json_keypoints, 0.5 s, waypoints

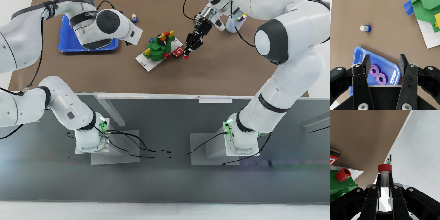R 310 -96 127, -64 54 -54, -75 -31 58, 16. L 371 185 207, 58 0 -81, -78 -28 -56, 50. Camera -281 14 1001, 31 -1 -95, 1 -100 1
{"right": {"points": [387.5, -160.7, 192.0, 323.6, -90.7, 116.3, 296.8, -101.6, 137.1]}, "left": {"points": [301.0, 185.2, 304.7, 343.1, 175.1, 187.4, 398.2, 194.7, 226.6]}}

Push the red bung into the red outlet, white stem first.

{"right": {"points": [430.5, -90.7, 228.6, 361.4, -16.0, 164.2, 351.4, -12.9, 181.6]}, "left": {"points": [248.5, 148.8, 287.1, 318.1, 151.5, 183.3, 361.1, 132.4, 235.2]}}
